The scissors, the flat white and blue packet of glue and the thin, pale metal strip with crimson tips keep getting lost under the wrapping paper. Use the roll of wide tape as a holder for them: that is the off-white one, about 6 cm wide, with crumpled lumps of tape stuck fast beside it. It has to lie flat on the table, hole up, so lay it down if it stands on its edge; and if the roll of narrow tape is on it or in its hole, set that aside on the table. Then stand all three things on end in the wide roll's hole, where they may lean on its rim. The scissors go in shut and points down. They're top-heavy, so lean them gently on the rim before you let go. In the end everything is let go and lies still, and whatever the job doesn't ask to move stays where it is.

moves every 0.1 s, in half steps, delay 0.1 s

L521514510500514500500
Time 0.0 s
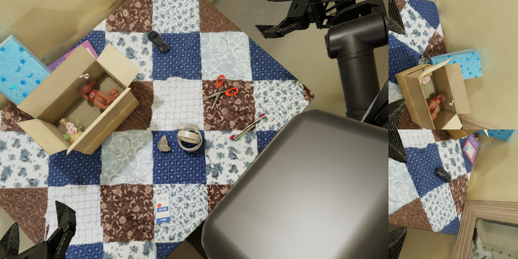C580 R544691374426558533540499592095e600650267 L410660235460557571587500549095e500649153

L541526521501530499500
L569554530500536497500
L588570537499534499500
L605582546499532496500e528464446
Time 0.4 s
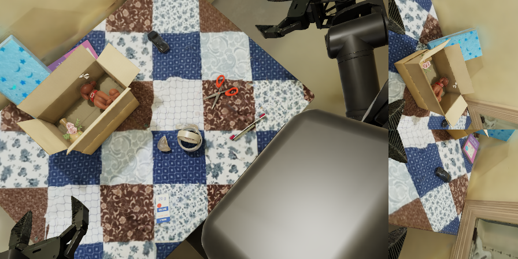C580 R544691374426558533540499592095e600650267 L419666241474556579595501531095e503646148

L605582546497528497500e513464448
L603586541496526496500
L606584544499526496500
L600584544499524499500
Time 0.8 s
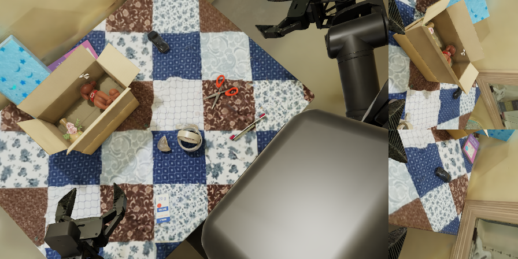C580 R544691374426558533540499592095e600650267 L439681251490556582599501512095e507640140

L600586544497522497500e487492487
L599588546499520496500e480498494
L597586544500520497500
L595586544499518499500
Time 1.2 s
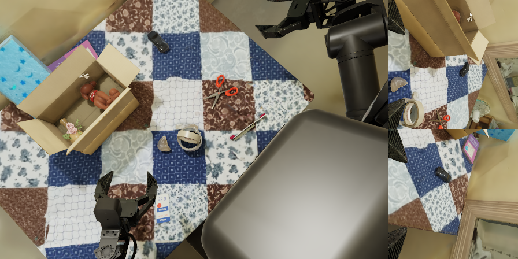C580 R544691374426558533540499592095e600650267 L458698260502557582600500497095e505640139

L593586546499518499500
L592586547501518499500
L589588547501516499500
L586590544499514499500
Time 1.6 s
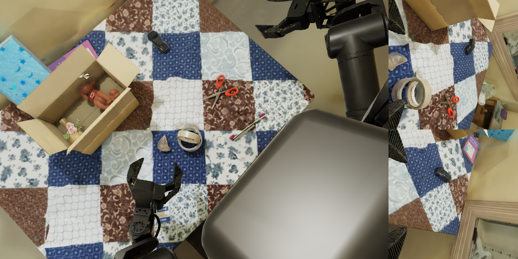C580 R544691374426558533540499592095e600650267 L476715268512557581599500485095e504643145

L585588545499514499500e477530548
L568570537501512499500e472524540
L552554527500512500500
L525528514
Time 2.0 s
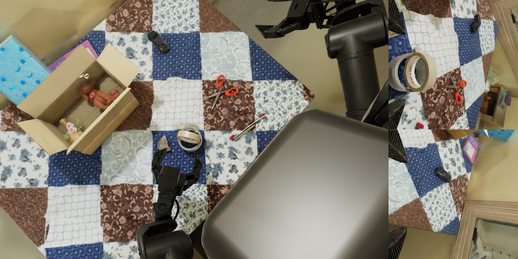C580 R544691374426558533540499592095e600650267 L491731275520557580597500476095e501648153

L508506509
L497498503
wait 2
L501508516
L506516528
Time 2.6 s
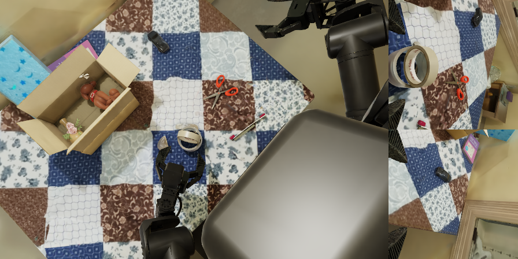C580 R544691374426558533540499592095e600650267 L493733277521557579597500475095e500650156

L513522547
L514528557
L511522548e473514541
L506514531e467508524
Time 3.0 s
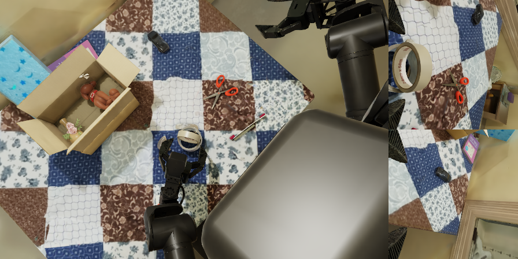C580 R544691374426558533540499592095e600650267 L495738286521557579597500475095e500653163

L501510510500502503476
L503504503500500500476
L503502500500500500480
L501502499500500500490e487500499
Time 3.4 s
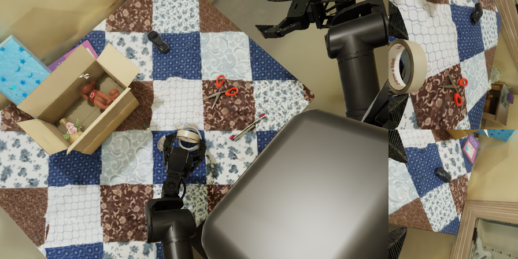C580 R544691374426558533540499592095e600650267 L495740288520557580597500475081e496654166

L501502499500500500491e487500499
L501502499500500500491
L500500500500500500492
L500482500
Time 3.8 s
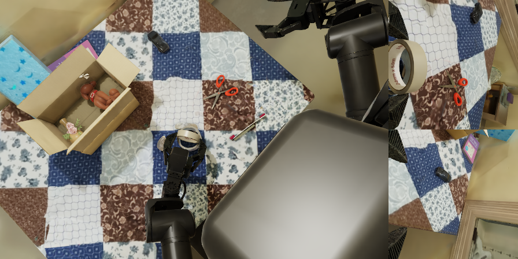C580 R544691374426558533540499592095e600650267 L495740288520557580597500475081e495653165

L500462500
L486438494489512503490
L470428487477526506490
L441422494470540518490e390494522
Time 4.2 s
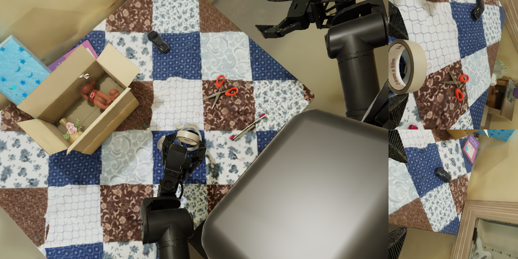C580 R544691374426558533540499592095e600650267 L494733286525563573595498469081e491652164

L429434491462552524490e357488560
L419446496462556532490
L418458497465556535490
L422478490466558540490
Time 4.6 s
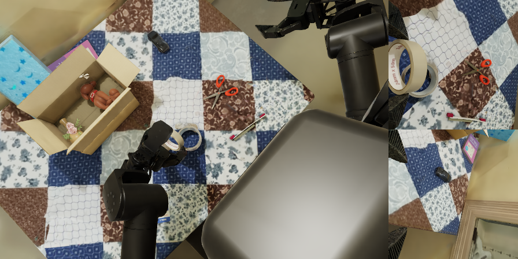C580 R544691374426558533540499592095e600650267 L481723281534585540578498438081e468649174

L415492488469556545490
L418508483472556548490
L418518483473558549490
L419534479477556551490
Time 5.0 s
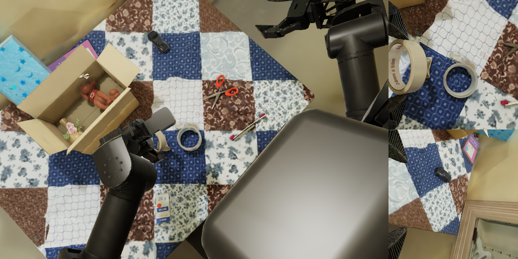C580 R544691374426558533540499592095e600650267 L466722277515598509547501412081e450641191

L421542480484556552490
L425558473487556552490
L427568474491556554490
L428582473497556554490
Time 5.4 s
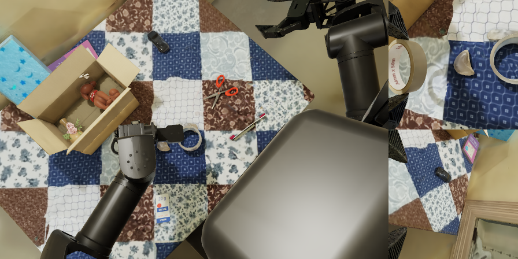C580 R544691374426558533540499592095e600650267 L449731274478597501508503400081e446636198

L429592469500556554490
L455598469498536535490
L483602472496516516490
L497570489499506504490
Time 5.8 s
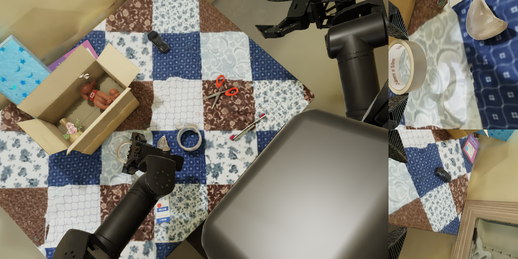C580 R544691374426558533540499592095e600650267 L437748271451586513477502403081e450639199

L499546487
L500524492499500499515
L500512494499500499515
L501506496499500499513
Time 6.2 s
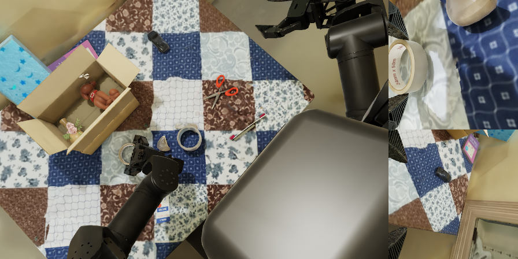C580 R544691374426558533540499592095e600650267 L437756270450586514475501403085e456643201

L501504496499500499507
L501504496
L500504494
L500502497
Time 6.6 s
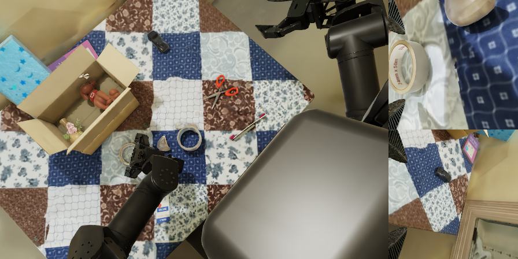C580 R544691374426558533540499592095e600650267 L437756270450586513475501403095e456643201

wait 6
L506482497
L513464496
L523440494
L531424492501504501500
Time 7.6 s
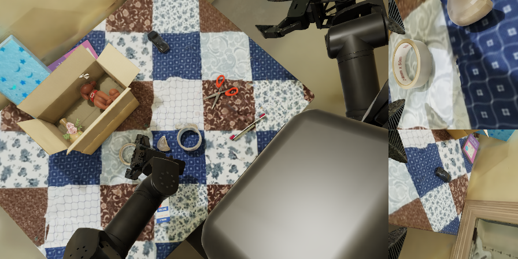C580 R544691374426558533540499592095e600650267 L439752269450586512475500403095e453641198

L543448452501528499500
L553480414500552497500
L553504377494560497490
L555504383496560496490
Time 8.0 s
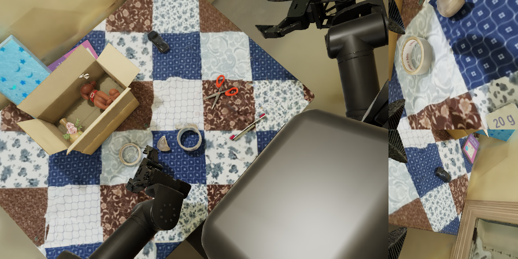C580 R544691374426558533540499592095e600650267 L447743258455586525452501412095e443634185

L551504384497558497483
L550504383496558499487
L551504381496560499483
L548504384496560499488
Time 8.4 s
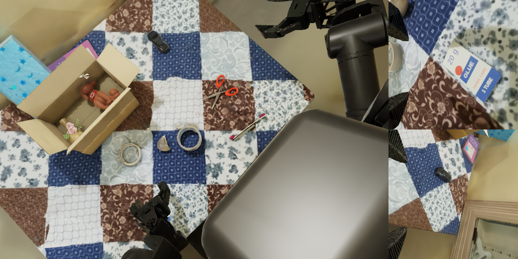C580 R544691374426558533540499592095e600650267 L459744236472587541419501441078e437625168

L548506381494558500491
L547504383494558500495e500458438
L536504405494544500500e504468451
L526504427497530500500
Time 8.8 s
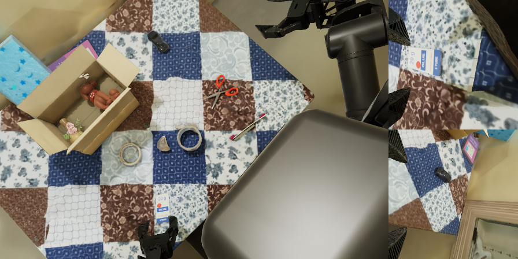C580 R544691374426558533540499592095e600650267 L469744214491588546402500480068e436616156

L517500466500516500500
L503502483
hold
hold
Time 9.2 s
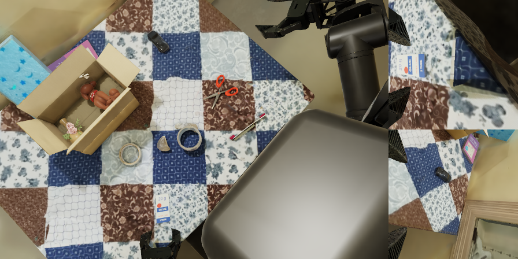C580 R544691374426558533540499592095e600650267 L471745207495589546401500490067e436614153

hold
L500514511
L500528520
L499546530
L500556531
L500544525
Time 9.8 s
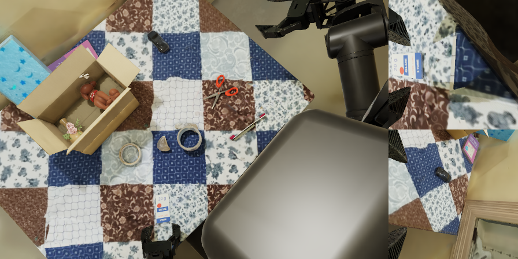C580 R544691374426558533540499592095e600650267 L471751211495588546401500490067e437619158

L500530514
L500516503499500499469
L501506501499500499469
L500502500500500500475
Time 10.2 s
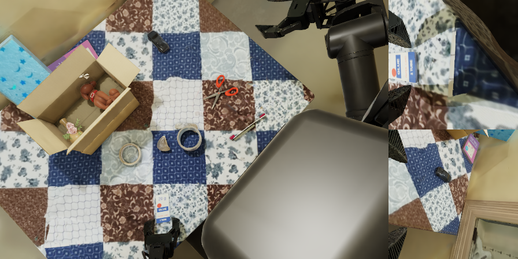C580 R544691374426558533540499592095e600650267 L471756214496588547401501490055e439624162

L501504499500502500488
L500504497499502501488
L501504496497500500488
L501504496
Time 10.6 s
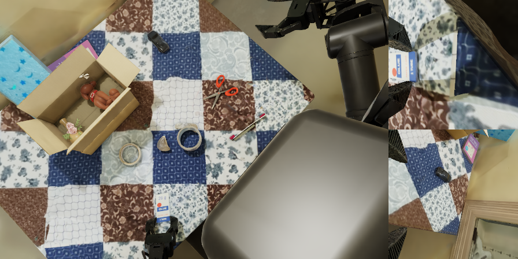C580 R544691374426558533540499592095e600650267 L471756215496588547400500490048e439624162

L501504496
L501504496
L500504494
L500504494
L501504496
L500504494
L500504494
L500504494
L500484494
L500466494
L504432518490486499490
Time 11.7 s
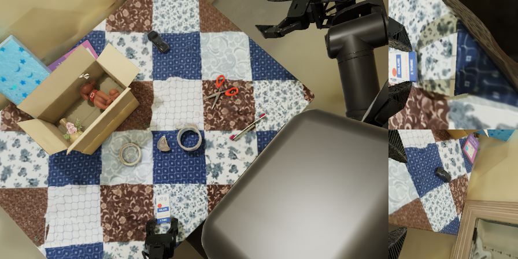C580 R544691374426558533540499592095e600650267 L471754214496589546400500490048e438622161

L511410537483474497490
L527392578476460490490
L528394591465448487490
L536394616468444482490
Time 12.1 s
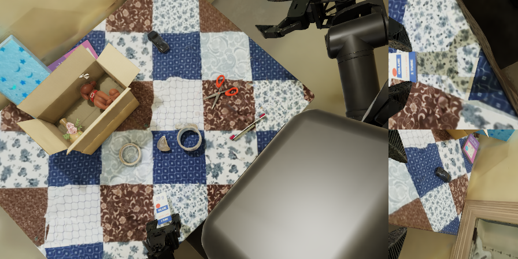C580 R544691374426558533540499592095e600650267 L474738218490596525406500466048e433616163

L538404615468442479490
L534418610468442473490
L532428612472442469490e505522576
L522444608475438469490e511524559
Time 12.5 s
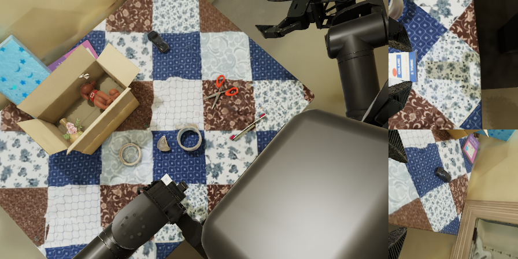C580 R544691374426558533540499592095e600650267 L483721237505600495429500430048e431618180

L532456600477436463490
L532470598480438460490
L531478596483438458490
L531492593489438455490
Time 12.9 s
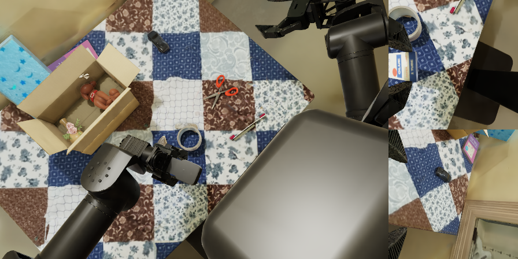C580 R544691374426558533540499592095e600650267 L491712257537592488467501406048e434623190

L531502593493436453490
L532518589496436453490
L535526589502438453490e555562490
L528528565504452462490e552556487
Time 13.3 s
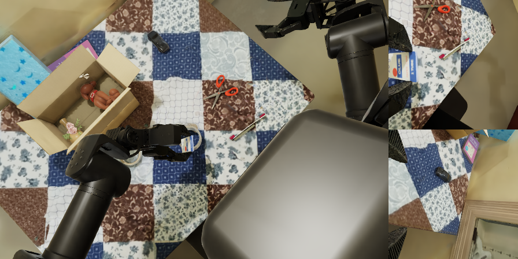C580 R544691374426558533540499592095e600650267 L498712277567574509512502401048e439630192

L524526547504462470490
L511516523501480484490
L506508503499494496490
hold
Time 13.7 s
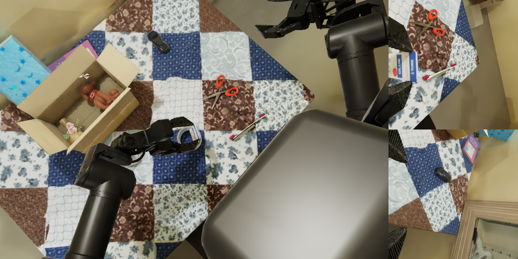C580 R544691374426558533540499592095e600650267 L501716285574562526533500406048e446637191

hold
hold
hold
L499516501
L500530503503500500490
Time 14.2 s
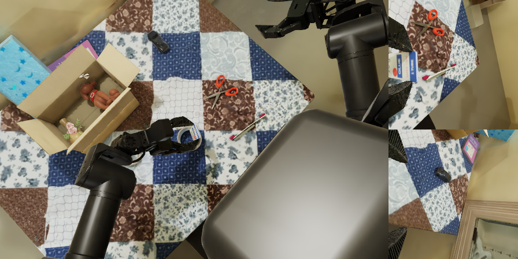C580 R544691374426558533540499592095e600650267 L501716285574562526533500406048e447638191

L501552501504500501490
L503566500504500501490
L503572497503500503490
L501570499503500503490
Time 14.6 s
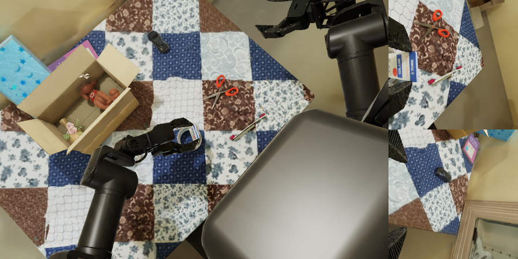C580 R544691374426558533540499592095e600650267 L501726286574561529533504406048e451640195

L504550499
L504530499
L503520500
L501518501
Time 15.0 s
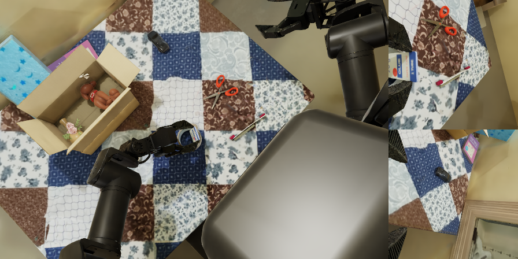C580 R544691374426558533540499592095e600650267 L502734286573562529533506406048e455643199

L501514499500500500515
L501506499500500500515
L501504499500500500513
L501502499500500500506
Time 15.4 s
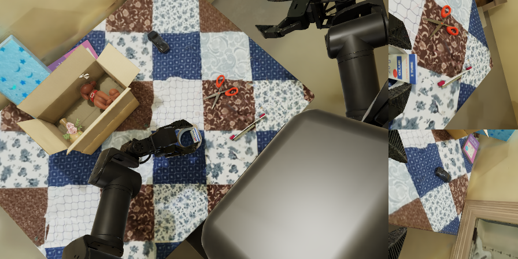C580 R544691374426558533540499592095e600650267 L501736286573562530533506406059e457643201

hold
hold
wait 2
R501504493493490487500 L490486496497500500500
R504508484489478475500 L479472490496500499500
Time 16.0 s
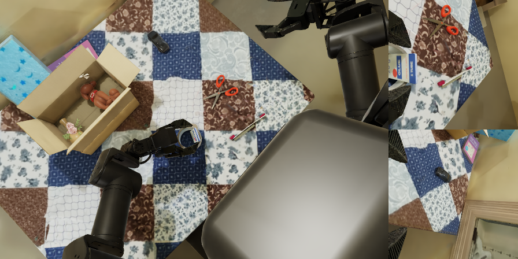C580 R544692374426560531539500592095e602649269 L502736286573562529533505406062e456643200

R511516458493456465486e578460558 L459450487494500497500
R521534425493440462486e589448553 L446438486492500497500
R537558398496438465471 L428448467
R540568393499444470477 L417462447
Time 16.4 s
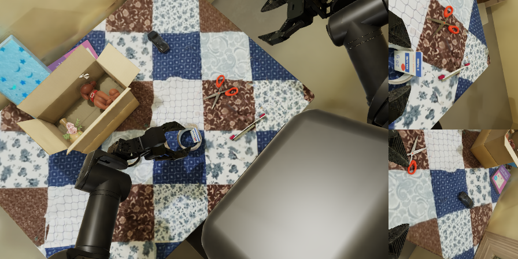C580 R546696363436576506508499600083e613643277 L494727281575562525533499406062e450640194

R540576384499452476471 L405478430
R538576386500458480480 L407480432
R538582386501462484476 L408482430e485484450
R536584388501464484484 L407482429e489486455
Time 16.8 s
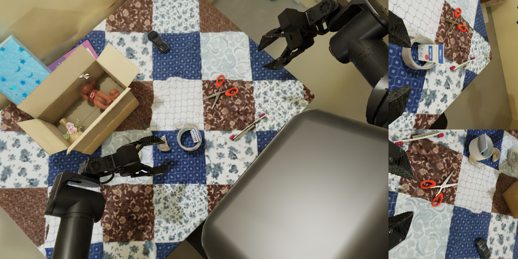C580 R553710341449585488474499597051e623637274 L477722268575562525532499405062e443635184

R537586390500466486488 L425488445
R534586393501468490495 L444492457
R534590395501472490500 L472494480
R534592395501472490500 L487498493
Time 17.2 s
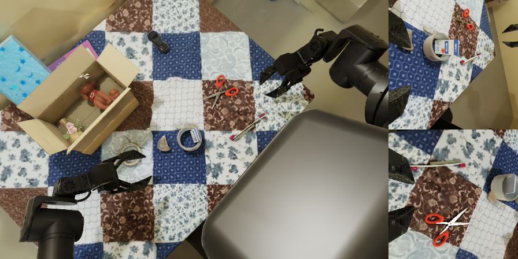C580 R559727321460590480452499588037e627633268 L464720257574562525533499406062e441632178

R524572417501478493500
R521554436500484494500
R509528469500492497500
R504510487
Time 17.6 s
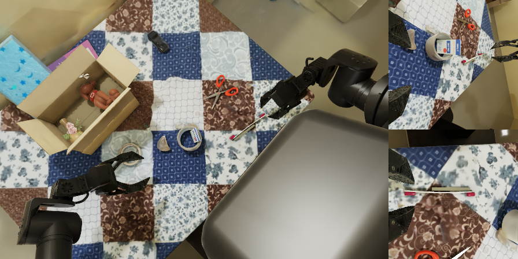C580 R563740307467591476441500580037e628633266 L463720257574562525533499406062e441632178

hold
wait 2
R494516497
R490532493
R480550486
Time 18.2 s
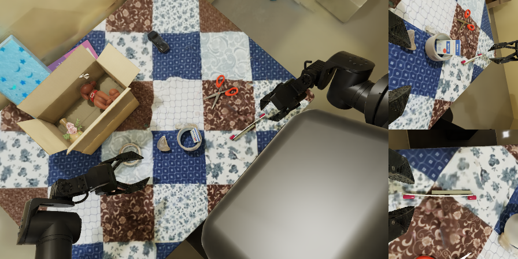C580 R563743306468592476440500580037e627634267 L463720257574562526533500406062e441632178

R475560483500498500500
R477548486
R482528490
R490512496500500500463
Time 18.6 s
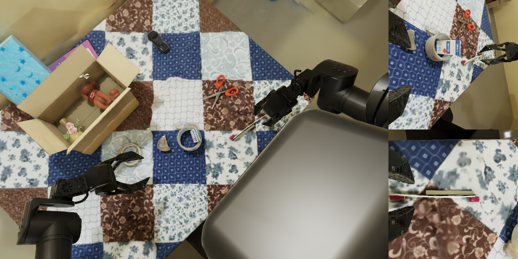C580 R560752303469592476439500579037e622638268 L463720257574562526533500406062e441632178

R493506496499500501463
R496502499499500501473
R499500499500500500492
hold
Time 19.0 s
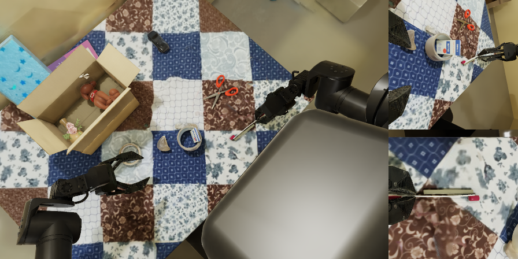C580 R559754303469592476439500579004e621638269 L463720257574562526533500406062e441632178

hold
hold
R500484497
R500466497499502501498
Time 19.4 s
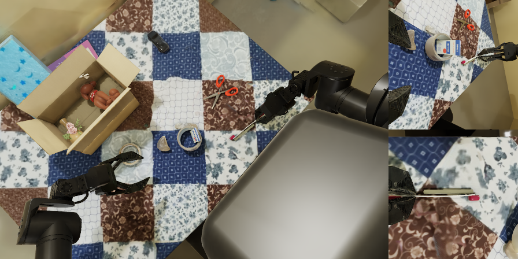C580 R559753303469592476439500579004e622638269 L463720257574562526533500406062e441632178

R479438501500492503498
R462422501501482501498
R429416505504466499498
R414420507507456496498
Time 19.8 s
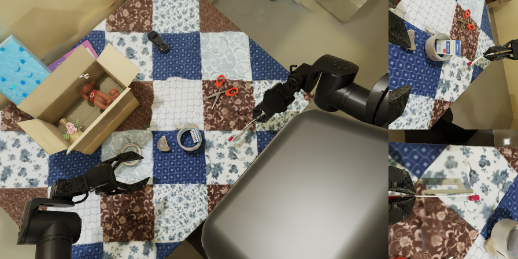C580 R554741301472592472432501573004e623637269 L463720257574562526533500406062e441632178

R391422510511452497498
R388424512516452496498
R384426511520450494498
R381428514524450496498
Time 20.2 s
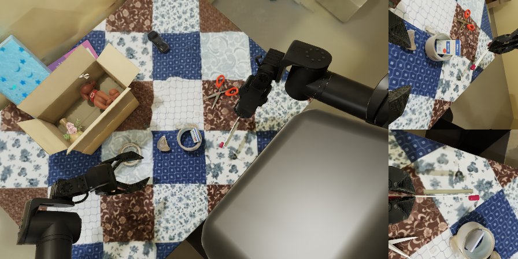C580 R536727301487595471412502547004e615641279 L463720257574562526533500406062e441632178

R377432512530448496498
R374436512534448497498
R368440507540446500498e397514566
R370444508544446502498e395506562
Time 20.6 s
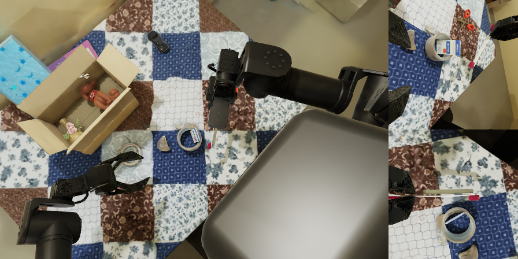C580 R514715303500599490401501512003e598646290 L463720257574562526533500406062e441632178

R377450510548444506498
R376454508551446511498
R404468503541460510498
R429478497530470510498
